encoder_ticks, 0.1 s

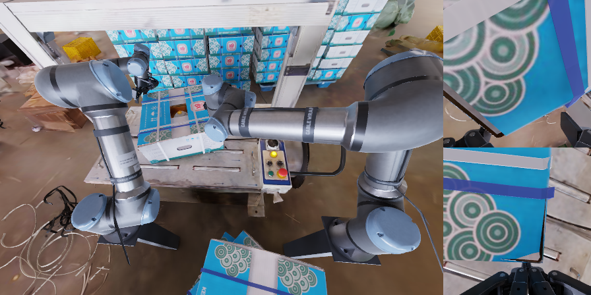R joints -24 -118 -83 -69 83 44, 424 64 147, 12 -5 -99, 37 -92 9, 0. L joints -78 -127 -70 -77 114 111, 700 604 147, -15 39 -91, -97 13 22, 88. Camera -115 3 757, 59 7 -80, 7 -100 -4
1777,706,1105,1259,2988,2544,0,1166,602,1246,1176,3350,3311,88

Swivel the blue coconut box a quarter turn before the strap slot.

1774,710,1101,1263,2985,2535,0,1168,617,1224,1187,3354,3308,88
